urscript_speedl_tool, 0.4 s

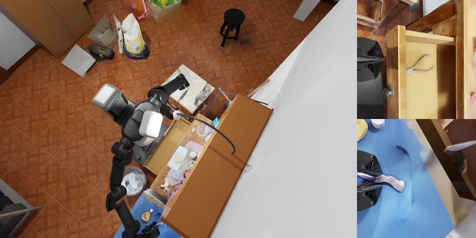R -177 1560 -378, 35 92 16, 41 0 -91, 19. L -64 1632 548, 52 77 -36, -57 0 -82, 0. Camera 1705, 0 95 32, 100 0 0

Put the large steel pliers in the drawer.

speedl(in_tool([0.009, -0.002, -0.023, 0.00, 0.00, 0.00]), a=5) # right
rq_move(255) # right
speedl(in_tool([0.000, 0.000, 0.000, 0.00, 0.00, 0.00]), a=5) # left
rq_move(255) # left
